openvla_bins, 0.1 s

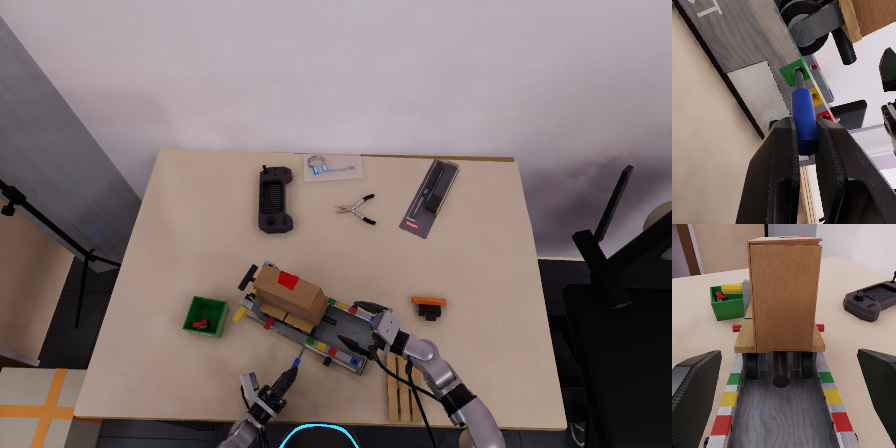R 32 213 937, -88 -31 36, 45 -78 43, 79. L -99 341 992, 60 -66 45, 30 -33 -90, 12. Camera 1099, -1 -48 -88

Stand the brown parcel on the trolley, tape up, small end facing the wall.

128 128 128 128 128 128 247 128 128 128 128 128 128 0
